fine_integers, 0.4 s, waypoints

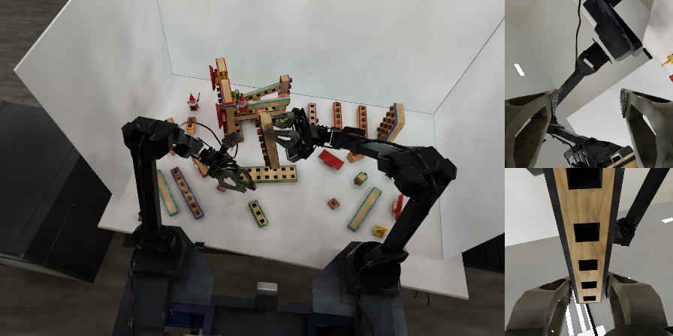R 281 15 383, -16 92 36, -98 -20 5, 32. L 187 66 212, -60 -80 -2, 51 -36 -78, 61. Camera -197 31 996, 50 3 -87, 7 -100 1
28067,1532,38304,-10157,9000,15601,3200,18702,6629,21223,13712,17553,-21772,6107

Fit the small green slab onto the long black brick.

22323,5492,29908,-14187,11923,15214,0,21166,6190,14158,18954,13956,-18578,6132
